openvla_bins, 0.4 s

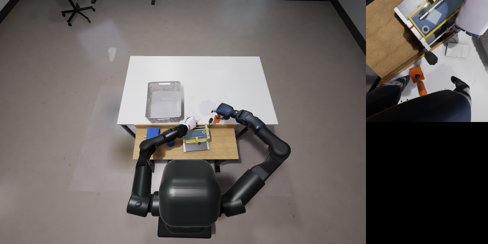R 235 -43 987, -18 33 93, -82 -57 4, 67, tips -17 83 170, -18 166 178, -22 93 113, -40 97 114, -58 100 109. L 41 23 1140, -36 -5 93, 89 -30 33, 72, tips -12 94 158, -13 186 161, 3 107 105, 22 112 108, 41 115 108. Camera 1116, 1 -40 -92

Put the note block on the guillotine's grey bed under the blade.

128 128 128 128 128 128 240 128 128 128 128 128 128 128 128 128 128 128 128 128 128 128 155 109 147 113 135 95 251 128 128 128 128 128 128 128 128 128 128 128 128 128 128 128
